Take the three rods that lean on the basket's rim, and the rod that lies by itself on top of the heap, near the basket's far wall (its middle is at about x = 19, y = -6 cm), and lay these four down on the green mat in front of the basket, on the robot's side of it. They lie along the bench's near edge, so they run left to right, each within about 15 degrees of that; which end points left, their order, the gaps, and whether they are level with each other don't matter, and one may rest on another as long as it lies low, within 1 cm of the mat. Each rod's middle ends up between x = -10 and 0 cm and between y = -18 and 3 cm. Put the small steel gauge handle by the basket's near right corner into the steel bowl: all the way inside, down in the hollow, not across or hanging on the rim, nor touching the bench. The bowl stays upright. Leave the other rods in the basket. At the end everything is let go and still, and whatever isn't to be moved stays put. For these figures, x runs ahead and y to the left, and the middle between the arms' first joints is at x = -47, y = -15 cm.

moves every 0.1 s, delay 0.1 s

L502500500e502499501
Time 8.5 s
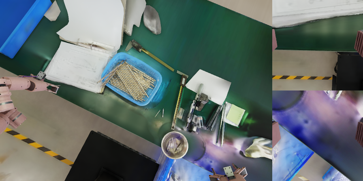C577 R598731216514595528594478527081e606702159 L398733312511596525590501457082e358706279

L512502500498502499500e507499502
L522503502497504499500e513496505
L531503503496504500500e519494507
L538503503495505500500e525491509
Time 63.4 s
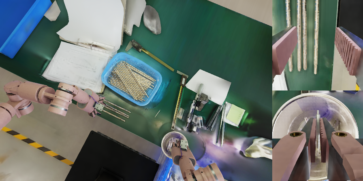C577 R552745241507594532598500478004e585703179 L458743282518598492457500410044e383685292

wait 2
R500506500
R500511499
R500513498
R500513498
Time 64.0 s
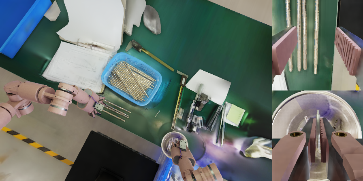C577 R552747241507594532598500479004e585704178 L458743282518598492457500410044e383685292

R500513498
R501513498
R501513498
R500513498
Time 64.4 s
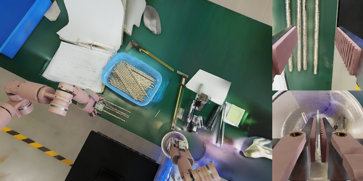C577 R552752241507594532598500478004e585706175 L458743282518598492457500410044e383685292

R500511499
R500509499
R500504500500500500514
R500501500500500500509
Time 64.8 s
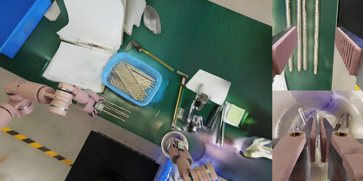C577 R552756240507594532598500478005e585708173 L458743282518598492457500410044e383685292

R500500500500500500506
hold
hold
hold
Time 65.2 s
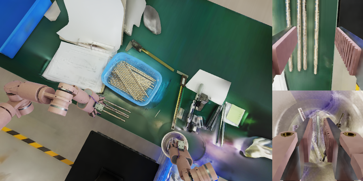C577 R552757240507594532598500478013e585708173 L458743282518598492457500410044e383685292

R500495500
R500490500
R500488500
R500488501
R500488501500500500532
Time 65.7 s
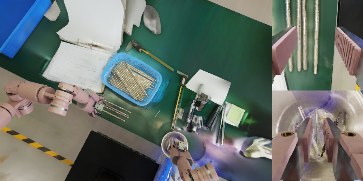C577 R552754240507595531598500479013e585707174 L458743282518598492457500410044e383685292

R500488501501500500532
R500488501501500500521
R500488500
R500487500
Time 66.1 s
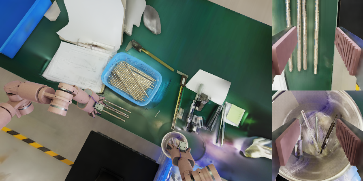C577 R552750240507594532598500479044e585705176 L458743282518598492457500410044e383685292

R500488501
R500488501
R500488500
R500488501
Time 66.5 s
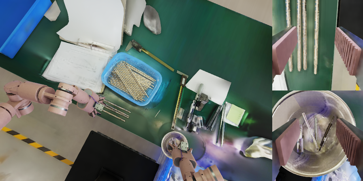C577 R552744239508594532598499479044e585702179 L458743282518598492457500410044e383685292

R499488501
R499493501
R500497501
hold
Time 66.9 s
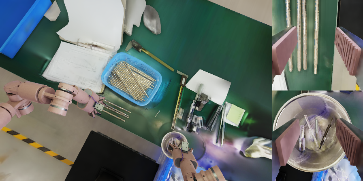C577 R552740240507594532598500479044e585701181 L458743282518598492457500410044e383685292

hold
hold
hold
hold
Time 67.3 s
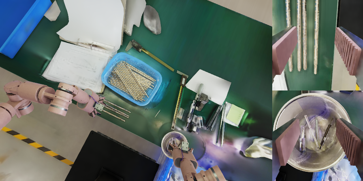C577 R552740240507594532598500479044e585701181 L458743282518598492457500410044e383685292

hold
hold
hold
hold
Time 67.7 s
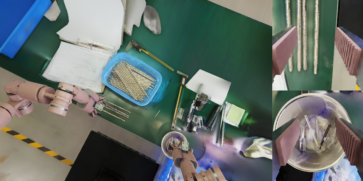C577 R552740240507594532598500479044e585701181 L458743282518598492457500410044e383685292

hold
hold
hold
hold
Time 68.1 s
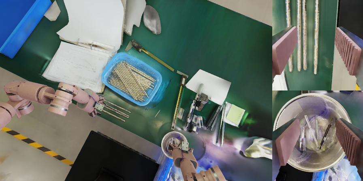C577 R552740240507594532598500479044e585701181 L458743282518598492457500410044e383685292

done
